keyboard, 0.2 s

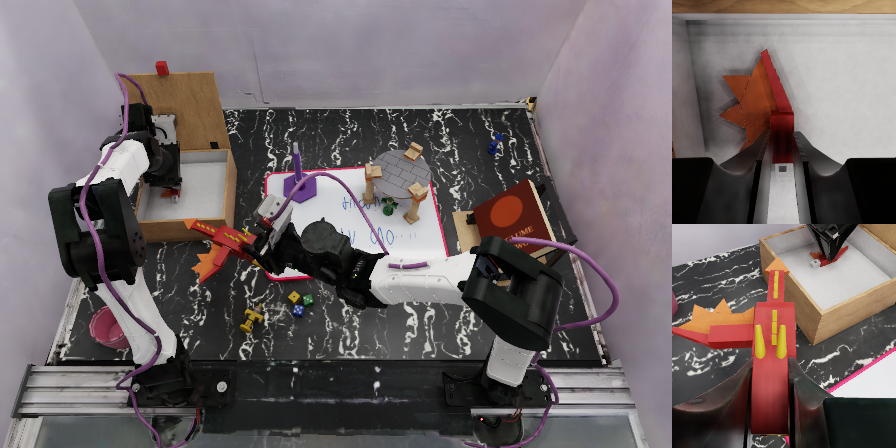R -156 742 397, -89 13 44, 44 -2 90, 20. L -373 858 616, -3 87 49, 100 0 7, 16. Camera 930, 1 86 51, 100 -1 0

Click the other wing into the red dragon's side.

R> x20 L> d1 s18 x16
